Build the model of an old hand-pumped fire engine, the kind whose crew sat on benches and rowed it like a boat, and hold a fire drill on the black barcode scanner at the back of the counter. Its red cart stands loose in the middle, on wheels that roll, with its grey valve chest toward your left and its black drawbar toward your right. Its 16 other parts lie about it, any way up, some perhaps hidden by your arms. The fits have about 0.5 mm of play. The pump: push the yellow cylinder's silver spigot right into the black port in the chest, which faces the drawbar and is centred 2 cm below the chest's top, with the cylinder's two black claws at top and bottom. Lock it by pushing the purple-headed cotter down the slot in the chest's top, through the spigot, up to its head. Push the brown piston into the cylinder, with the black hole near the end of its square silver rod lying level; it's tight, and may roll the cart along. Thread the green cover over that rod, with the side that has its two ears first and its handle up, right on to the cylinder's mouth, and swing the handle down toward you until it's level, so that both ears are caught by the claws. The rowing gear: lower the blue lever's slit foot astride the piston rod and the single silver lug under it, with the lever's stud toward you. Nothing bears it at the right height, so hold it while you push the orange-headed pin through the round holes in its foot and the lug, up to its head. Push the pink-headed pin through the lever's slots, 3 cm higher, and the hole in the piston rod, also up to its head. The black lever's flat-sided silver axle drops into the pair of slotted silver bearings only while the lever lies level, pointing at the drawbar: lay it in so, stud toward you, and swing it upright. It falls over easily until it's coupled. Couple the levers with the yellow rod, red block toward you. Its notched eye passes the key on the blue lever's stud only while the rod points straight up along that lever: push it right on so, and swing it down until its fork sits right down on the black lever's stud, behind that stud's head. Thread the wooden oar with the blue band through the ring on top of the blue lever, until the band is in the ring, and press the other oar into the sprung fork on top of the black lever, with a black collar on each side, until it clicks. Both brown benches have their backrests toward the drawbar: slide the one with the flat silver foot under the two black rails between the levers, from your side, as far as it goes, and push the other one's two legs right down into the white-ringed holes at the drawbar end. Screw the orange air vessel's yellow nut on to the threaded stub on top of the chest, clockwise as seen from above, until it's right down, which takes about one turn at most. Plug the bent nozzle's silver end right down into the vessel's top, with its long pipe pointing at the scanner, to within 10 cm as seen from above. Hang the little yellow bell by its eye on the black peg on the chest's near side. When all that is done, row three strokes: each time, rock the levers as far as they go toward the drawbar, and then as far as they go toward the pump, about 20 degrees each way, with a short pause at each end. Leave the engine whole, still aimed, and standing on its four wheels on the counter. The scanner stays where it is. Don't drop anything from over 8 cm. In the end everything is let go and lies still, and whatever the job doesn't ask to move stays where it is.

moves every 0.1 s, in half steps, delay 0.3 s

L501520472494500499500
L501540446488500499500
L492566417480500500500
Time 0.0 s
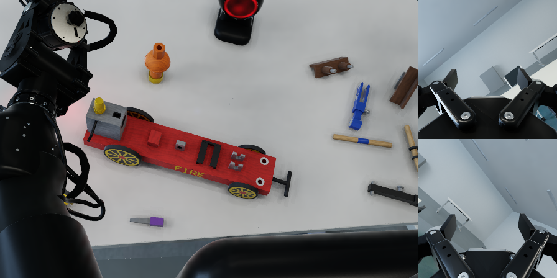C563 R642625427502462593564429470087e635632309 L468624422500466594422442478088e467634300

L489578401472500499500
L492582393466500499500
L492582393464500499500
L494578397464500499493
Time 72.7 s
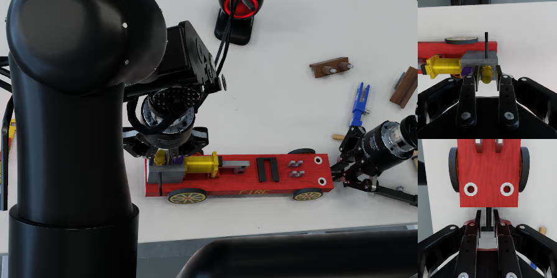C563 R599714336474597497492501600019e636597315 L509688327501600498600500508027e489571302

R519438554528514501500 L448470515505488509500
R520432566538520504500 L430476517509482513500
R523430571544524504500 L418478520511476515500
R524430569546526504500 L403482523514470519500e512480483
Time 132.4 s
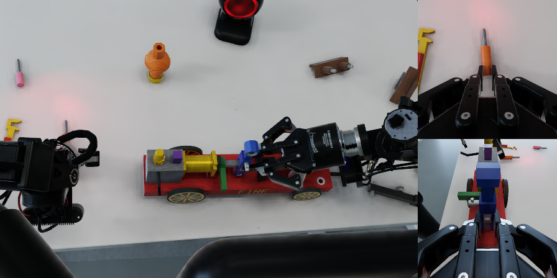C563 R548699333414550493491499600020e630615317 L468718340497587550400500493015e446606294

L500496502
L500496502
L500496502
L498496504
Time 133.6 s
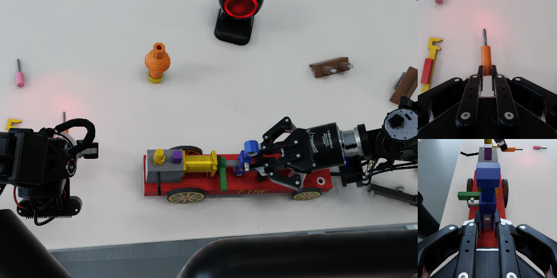C563 R548699333414550493491499600020e630615317 L467711341496586550400500494015e445601292

L495418554530504499490
L493418552532504499490
L495420550532502501490
L497420550532502501490
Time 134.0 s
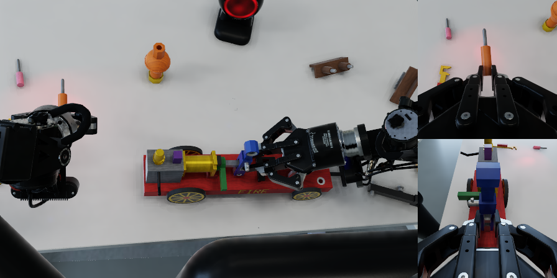C563 R548699333414550493491499600020e630615317 L467695350497577563400500496015e442593288

L497420550532504501490
L494426546528504501490e503478494
L494432542522502500490e506476497
L500438540518502500490
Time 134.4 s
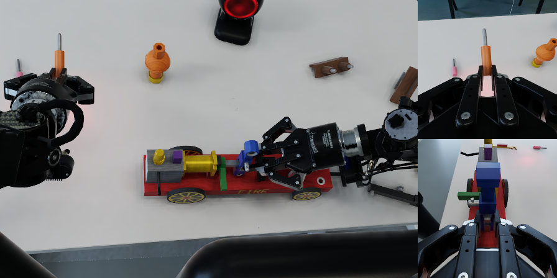C563 R548699333414550493491499600020e630615317 L466679361499561580400500499015e440590283

L503444536514502499490
L500470518506500501490
L499488506
hold
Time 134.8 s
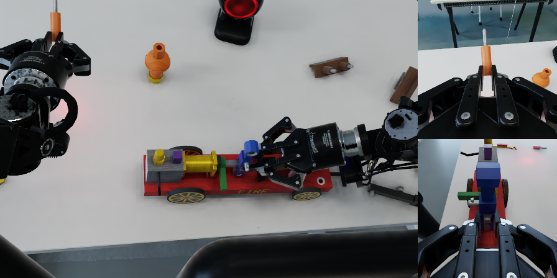C563 R548699333414550493491499600020e630615317 L465666369500548587400500500015e441586282

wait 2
Le519482514
Le537466530
L510494505e551460537
L506494505e556462540
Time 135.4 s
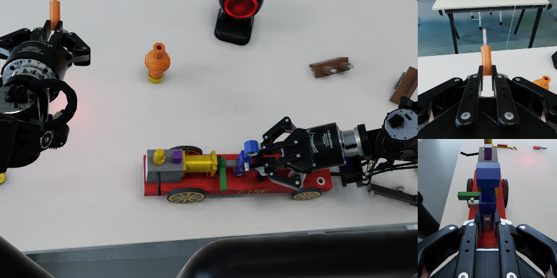C563 R548699333414550493491499600020e630615317 L464664370499547588400500499015e441585282

L502492504e564462540
L497486508e574462543
L493486507e573466539
L487484507506500505490
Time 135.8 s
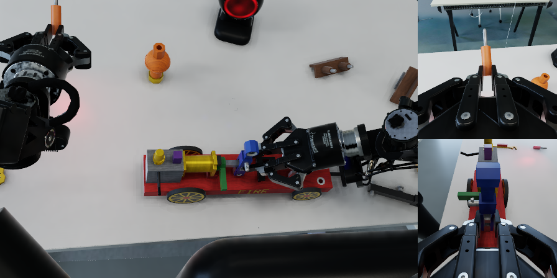C563 R548699333414550493491499600020e630615317 L465665369500548588400501500015e449579288

L485486507506500505490
L485488505
L492492501
L494496501
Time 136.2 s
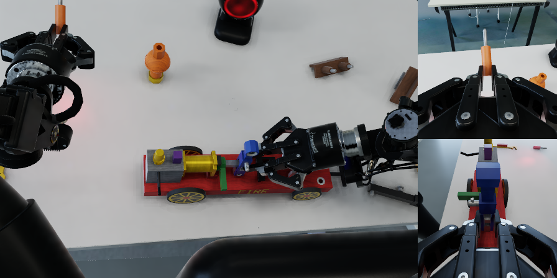C563 R548699333414550493491499600020e630615317 L466664370501548588400501501015e456576292

L496498500
hold
hold
hold
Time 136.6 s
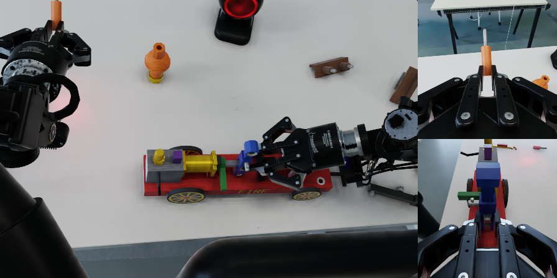C563 R548699333414550493491499600020e630615317 L465663370501547588400500501015e458575293

hold
L500530482494498499490
L501558466486498499490
L501588448474498500490
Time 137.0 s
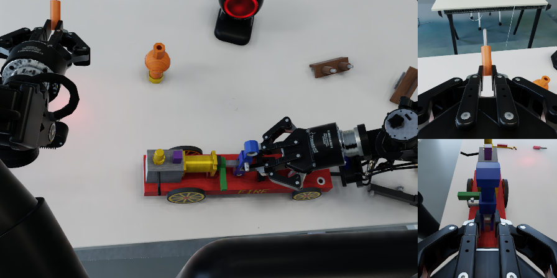C563 R548699333414550493491499600020e630615317 L465663370500546589400500501014e459575294

L502596442470498499490e476536504
L504598440466498499490e470538499
L496596439464496499490
L497592443466496501490
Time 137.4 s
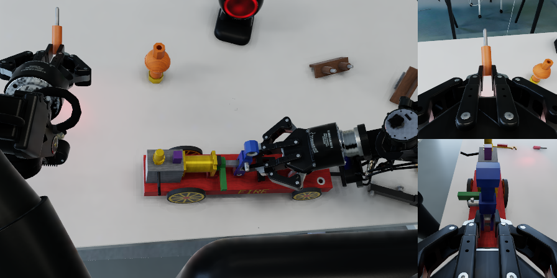C563 R548699333414550493491499600020e630615317 L466674364500556583400500500014e459578296

L503592444466498501490
L506594442468500499490e480552504
L504594442470498499490e474560502
L491592451478494500490
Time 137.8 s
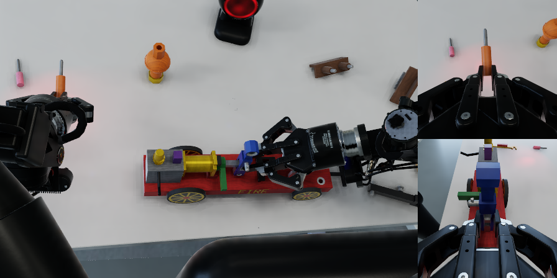C563 R548699333414550493491499600020e630615317 L466690354499572569400500498014e456584297

L494588461484496500490
L500574476490500501490
L501562486e484560494
L501536494e479540488
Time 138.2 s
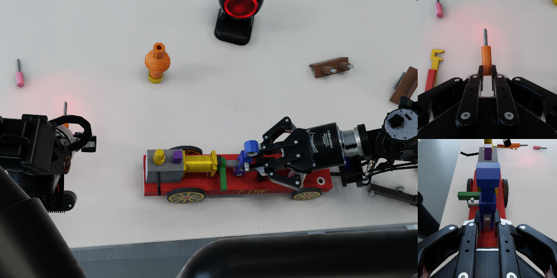C563 R548699333414550493491499600020e630615317 L467710343499585553400500497014e453595299

L491516489
L493506493
L496502498
L496502496
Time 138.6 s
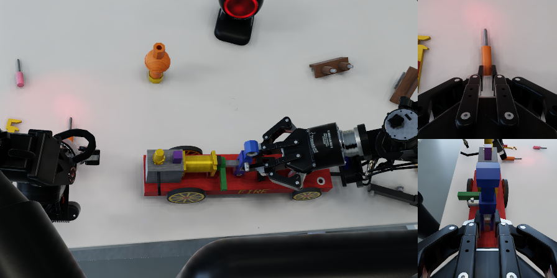C563 R548699333414550493491499600020e630615317 L468719342499586551400500498014e453604299

L496502496
L496502498
hold
hold
hold
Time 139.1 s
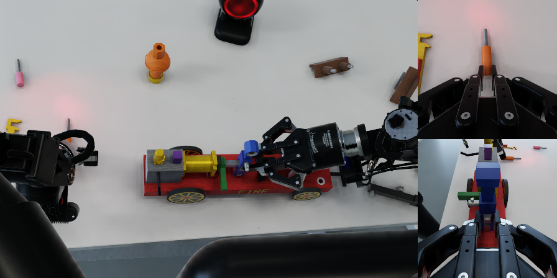C563 R548699333414550493491499600020e630615317 L467720341499586550400500498014e452604299

hold
L500500500500500500514
L500500500500500500513
L500500500500500500511
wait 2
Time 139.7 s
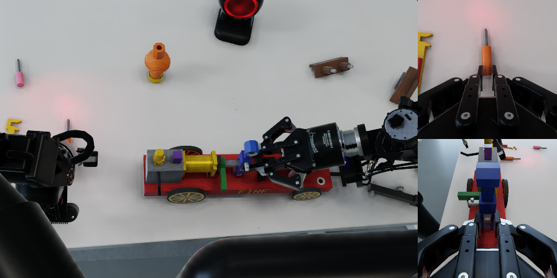C563 R548699333414550493491499600020e630615317 L467720341499586550400500498015e452604299

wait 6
L501484492
L501468486
L502450484502498500505
L500444484502496500505e465462465
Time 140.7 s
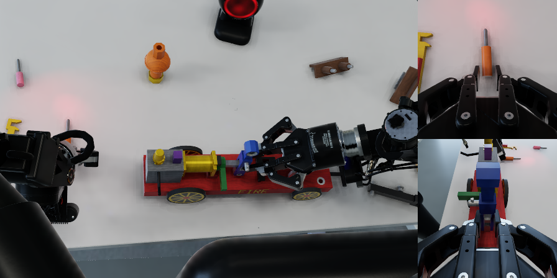C563 R548699333414550493491499600020e630615317 L467719340499587550400500498026e452603299

L501458486502496500506e465478465
L497476488502494498500
L500504498
L499520512
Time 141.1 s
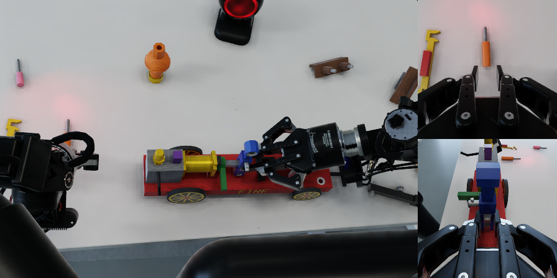C563 R548699333414550493491499600020e630615317 L467711336498587550400499497030e448598295

L501518508
L504508500
L504500500
hold
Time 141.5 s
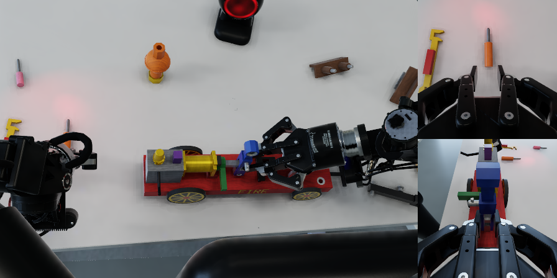C563 R548699333414550493491499600020e630615317 L467712336497586550400500495033e446599293

hold
L503514510500498500500
L504528518500496500500
L504532516
L503532512
L501524510e494530495
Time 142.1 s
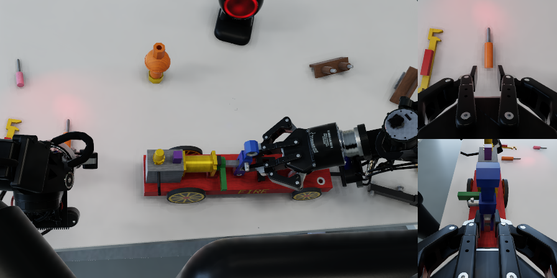C563 R548699333414550493491499600020e630615317 L467714338496586550400500493033e447601294

L503518506e489526491
L494512499500498500466
L494506495500498502466
L498500498500500500479
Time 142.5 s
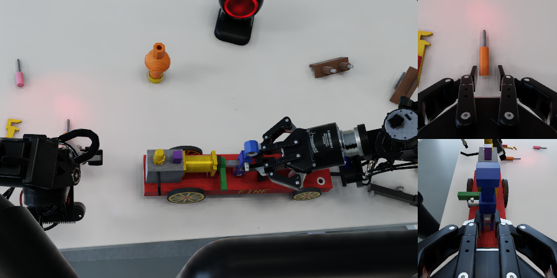C563 R548699333414550493491499600020e630615317 L468719341497586551400500494033e448606296

L500500500500500500486
L500500500500500500486
L500500500500500500486
L500490500
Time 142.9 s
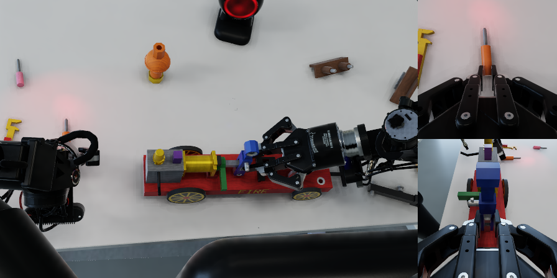C563 R548699333414550493491499600020e630615317 L467720341496586551400500493015e448608295

L500480500
L498462502
L497450506
L497466506
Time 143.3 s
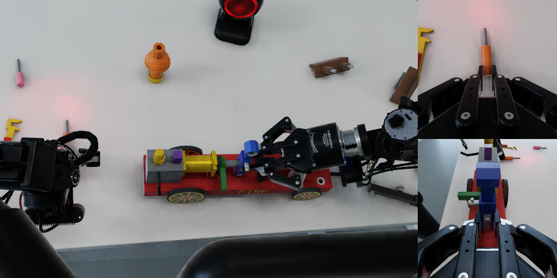C563 R548699333414550493491499600020e630615317 L468720340496586550400500493015e447608295

L497486508
L498496502
hold
L498498502
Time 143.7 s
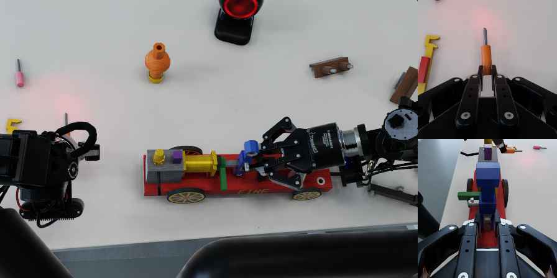C563 R548699333414550493491499600020e630615317 L468713341497586550400500493015e446602293

L498498504
hold
L499476508
L499454512504500500490
L497432532514502499490
L496424544520504500490
L495418552526502500490
L495416554532502501490
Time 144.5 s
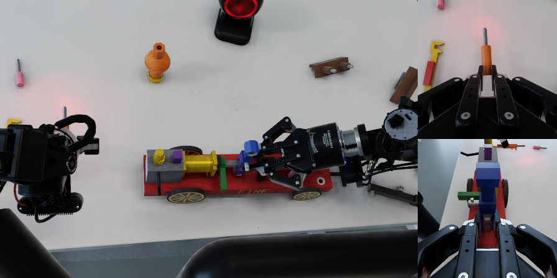C563 R548699333414550493491499600020e630615317 L468707343497585552400500493015e445598291

L495418552532504501490
L493422550532504501490
L493420552532504501490
L493420550532502501490e503476492
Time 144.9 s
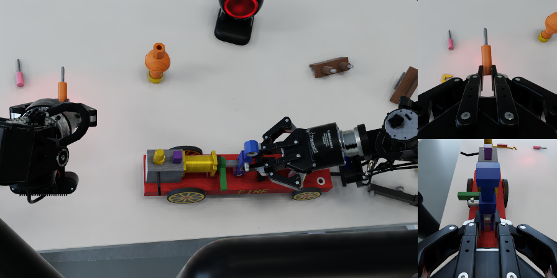C563 R548699333414550493491499600020e630615317 L467691353498573568400501496015e442592287

L495424548528502501490e506476497
L504428545522506500490
L502436540518504500490
L495446536514500499490
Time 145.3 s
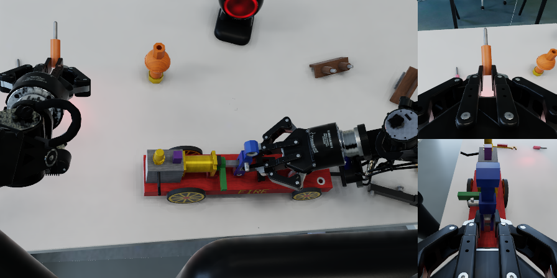C563 R548699333414550493491499600020e630615317 L465677362498558581400500497015e441588284

L500468520508500501490
L501488506
hold
hold
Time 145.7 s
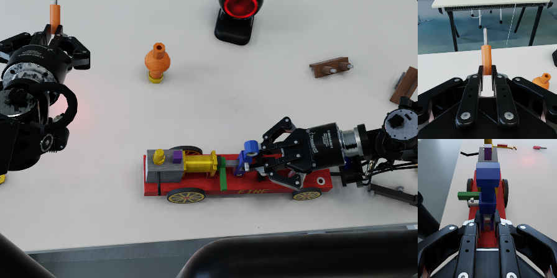C563 R548699333414550493491499600020e630615317 L465664370500547588400500500014e441585282

hold
Le519482514
Le537466530
L508496505e551460537
L506494505e557462538
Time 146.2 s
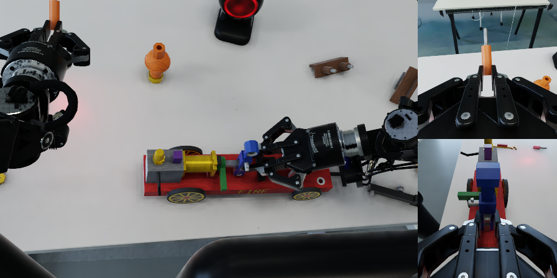C563 R548699333414550493491499600020e630615317 L464663370499547588400500499014e442584283

L500492504e565462538
L497486508e574462541
L491486507
L489484507
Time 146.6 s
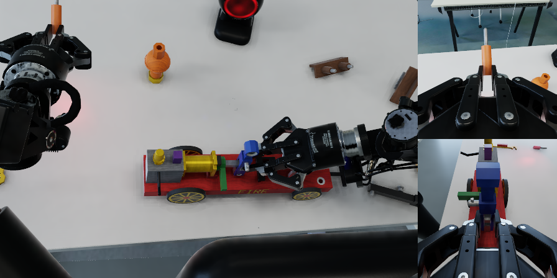C563 R548699333414550493491499600020e630615317 L466665370500548588400501500014e449579288

L484488504
L490492503
L494494501
L494498499
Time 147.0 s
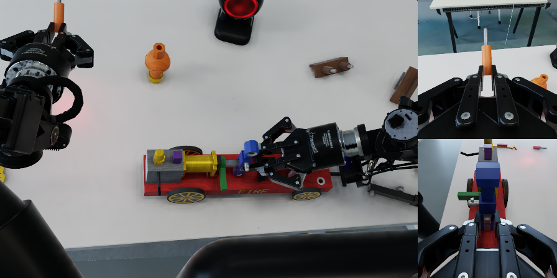C563 R548699333414550493491499600020e630615317 L466664370500547588400500500014e455576292

L496500500
hold
hold
hold
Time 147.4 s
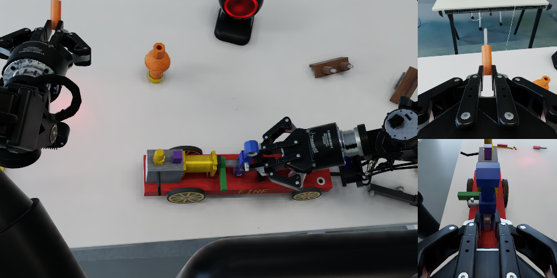C563 R548699333414550493491499600020e630615317 L465663370500546589400500500014e457575293

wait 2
L502528482494500499490
L503556466486500499490
L503588446474500500490e479534506
L504598440470498499490e474538504
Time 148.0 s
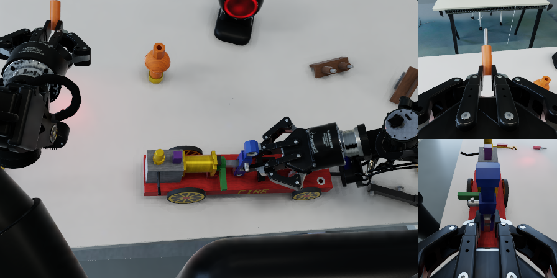C563 R548699333414550493491499600020e630615317 L465663370500546589400500500014e457575293

L498598440466494497490
L500598438464496499490
L501592444466498501490
L506594442464500499490e482544504
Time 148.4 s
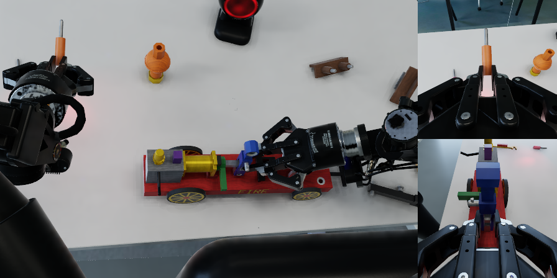C563 R548699333414550493491499600020e630615317 L466679361500561580400500499014e455581295

L506594440466498499490e476552502
L494594439470494499490
L497594449478496500490
L501588464484500500490
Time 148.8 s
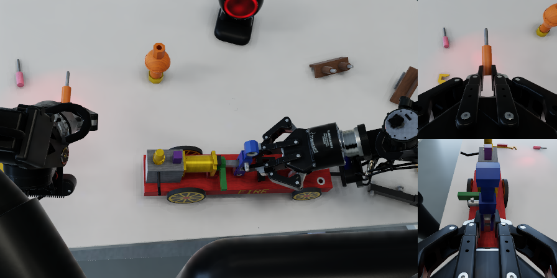C563 R548699333414550493491499600020e630615317 L468697350500578562400501499014e454587297

L504574476490500499490e486566499
L501562486e479564490
L491538487
L491518485
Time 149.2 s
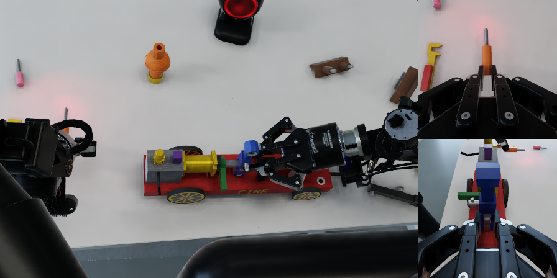C563 R548699333414550493491499600020e630615317 L468713343499586552400500498014e453598299

L499504494
L498504496
L498504496
L498504496
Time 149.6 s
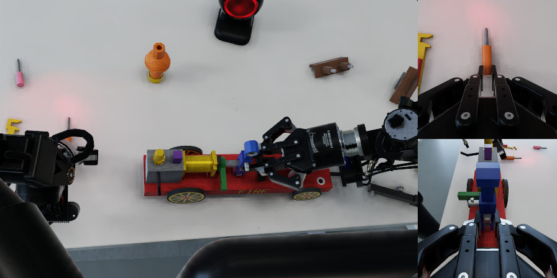C563 R548699333414550493491499600020e630615317 L467719342499586551400501497014e451604298

L498502498
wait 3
L500500500500500500514
L500500500500500500513
L500500500500500500511
hold
hold
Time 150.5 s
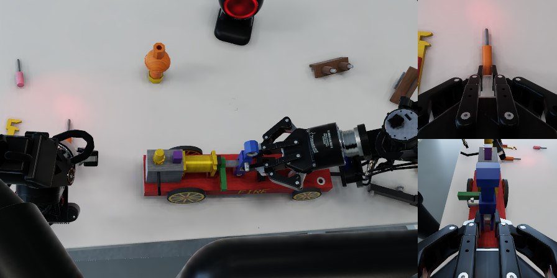C563 R548699333414550493491499600020e630615317 L467720341499586550400501497019e451605298

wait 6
L501484492
L499468486
L500452484502500500505
L500444484502498500505e469462467
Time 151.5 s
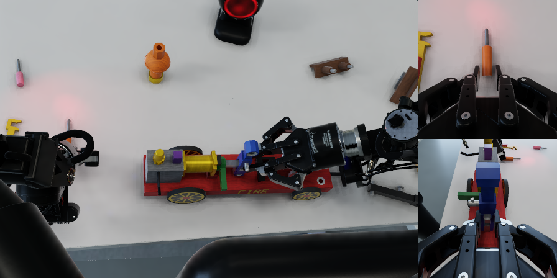C563 R548699333414550493491499600020e630615317 L467719340499587550400501497026e451604298

L501458486502496500506e471476469
L499474488502494500500
L502502498
L503520512
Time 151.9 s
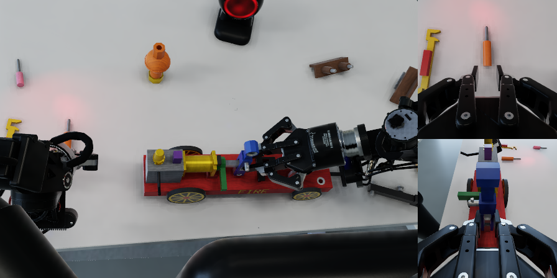C563 R548699333414550493491499600020e630615317 L467712336498587550400500496030e447599295

L503518508
L504508498
hold
hold
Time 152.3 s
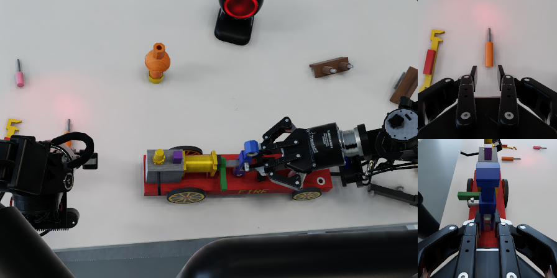C563 R548699333414550493491499600020e630615317 L467712336496586550400499494033e446599294

L505514511
L506528519
L504532518
L503532512
L501524508e494528495
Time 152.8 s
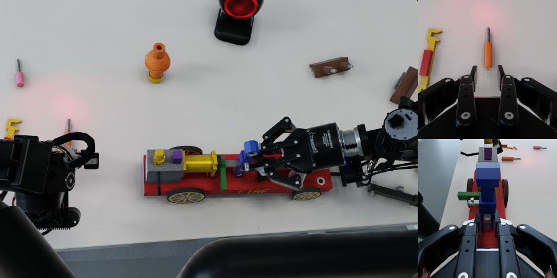C563 R548699333414550493491499600020e630615317 L467713337497586550400500494033e447600294

L501518506e489524491
L492510499500498500466
L492504497500498500466
L496500500500498500479
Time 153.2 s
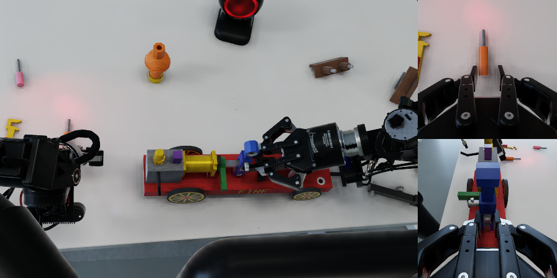C563 R548699333414550493491499600020e630615317 L469719341498586551400500495033e448606296

L498500500500500500486
L498500500500500500486
L498500500500500502486
L498490500
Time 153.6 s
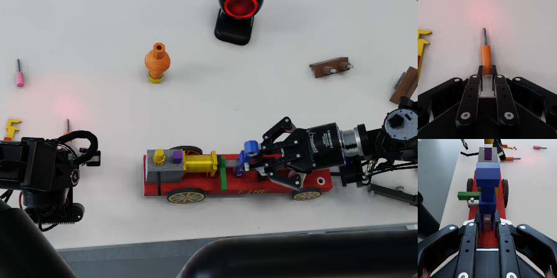C563 R548699333414550493491499600020e630615317 L468720341497586550400500494015e448608295

L500480500
L500462502
L500452504
L499466506
L497484506
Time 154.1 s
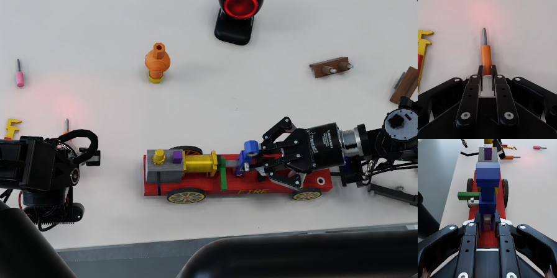C563 R548699333414550493491499600020e630615317 L468718340497587550400500494015e447606295

L498496502
hold
hold
hold
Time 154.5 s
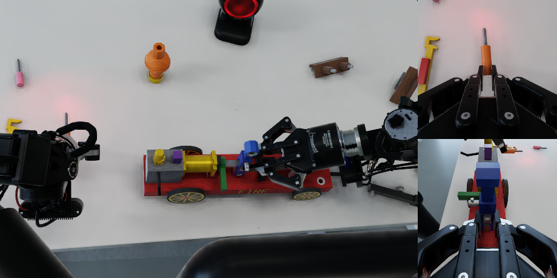C563 R548699333414550493491499600020e630615317 L468713341497586550400500494015e446602293

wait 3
L499478506502500498490
L499456510
L495432532514500499490
L493422548522502500490
L493418554528502501490
L493416556532502501490
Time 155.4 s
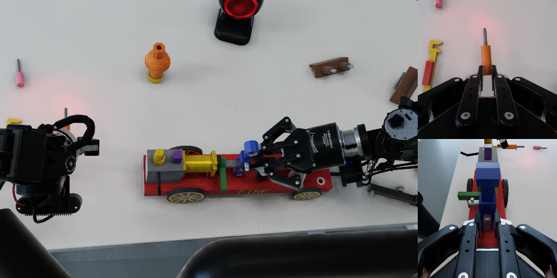C563 R548699333414550493491499600020e630615317 L468707342497585552400500495015e445598291

L495418552532502501490
L493418552532502501490
L493418552532504501490
L493418552532504501490
